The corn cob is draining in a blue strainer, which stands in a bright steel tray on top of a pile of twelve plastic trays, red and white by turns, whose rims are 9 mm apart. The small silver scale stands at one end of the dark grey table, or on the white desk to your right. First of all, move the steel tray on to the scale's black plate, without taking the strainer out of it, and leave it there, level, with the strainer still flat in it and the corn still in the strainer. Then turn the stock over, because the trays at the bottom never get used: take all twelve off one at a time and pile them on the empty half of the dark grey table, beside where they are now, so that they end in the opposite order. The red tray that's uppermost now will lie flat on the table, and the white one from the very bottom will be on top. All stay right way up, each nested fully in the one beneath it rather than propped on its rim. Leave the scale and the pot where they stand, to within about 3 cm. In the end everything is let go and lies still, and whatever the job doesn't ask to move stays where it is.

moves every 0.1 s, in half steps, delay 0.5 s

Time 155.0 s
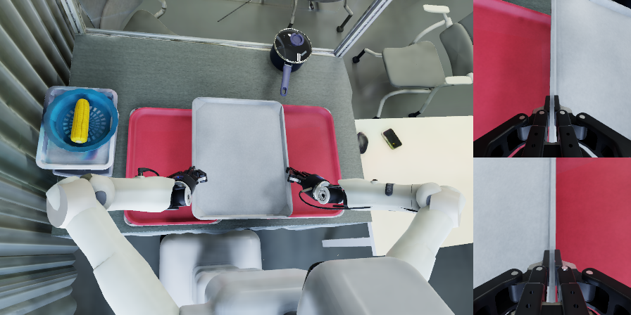C570 R598750323469577556594534505008e653655277 L514750319525577559406534495008e455661277

R574500504 L574500502e549528517
R574500504 L576500502e553526515
R574500504 L574502502
R572500506 L574500502
R574502506 L574500502
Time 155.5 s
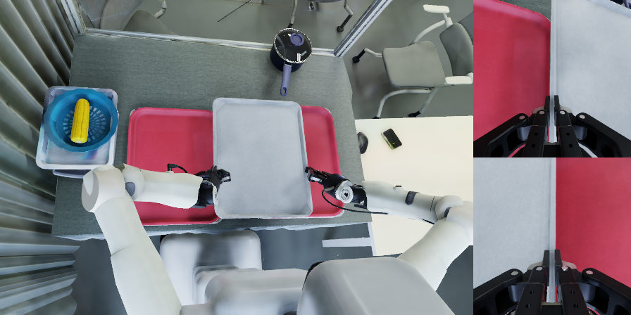C570 R616750324469577556594534505008e661653269 L532750320525577559406534495008e468666283

R572502504 L574500502
R568506502 L568506502
R560510501 L560510499
R550512501 L550510499e550504503
R540512500 L540508498e542500502
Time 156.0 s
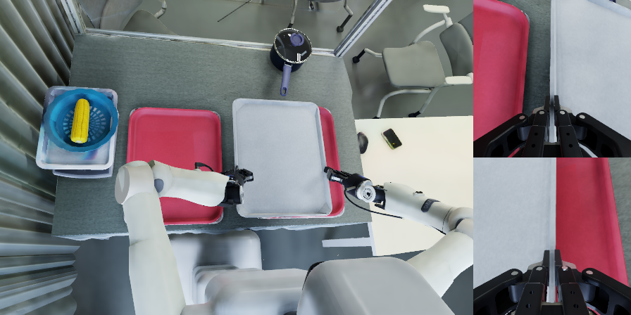C570 R635750326469577556594534505008e666652262 L551750322525576559406534495008e483671287

R530510500 L530504500
R514516497 L516512499
R504520496 L504518498
R500520498 L500520498
R500518498 L500518498
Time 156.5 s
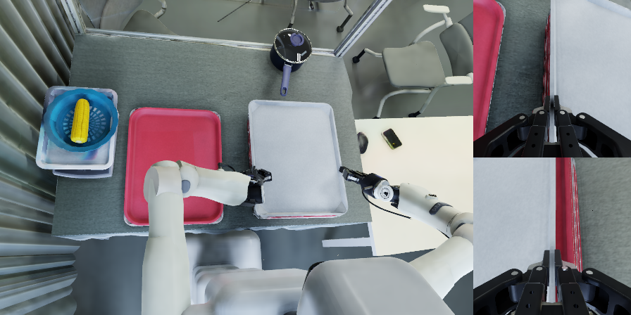C570 R649751327469577556594534504008e668653260 L565751323525576559406534495008e495674288

R498518498 L500516498
R498518498 L500516498
R500516498 L500514498
R500510496 L500510496
R498506496 L500506496
